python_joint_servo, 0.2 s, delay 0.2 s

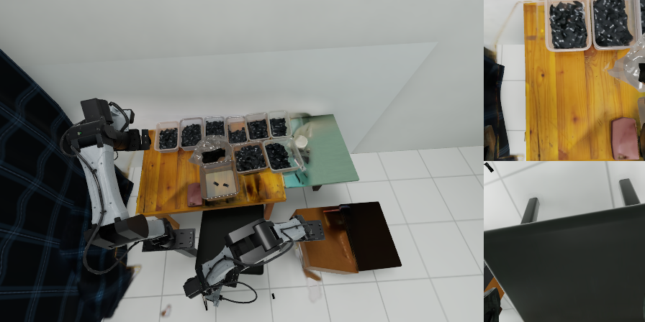R joints 114 129 74 -44 3 -48, -127 51 399, 11 -11 -99, 31 95 -7, 97. L joints 14 76 99 -83 5 12, 275 316 799, 51 3 -86, 2 -100 -3, 98. Camera -178 -47 1428, 49 -1 -87, -6 -100 -2
right.servo_j([1.982, 2.256, 1.297, -0.764, 0.059, -0.846])
right.gripper.move(0.097)
left.servo_j([0.241, 1.328, 1.735, -1.449, 0.090, 0.203])
left.gripper.move(0.098)

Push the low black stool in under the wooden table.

right.servo_j([2.176, 2.593, 1.421, -0.561, 0.166, -0.828])
right.gripper.move(0.098)
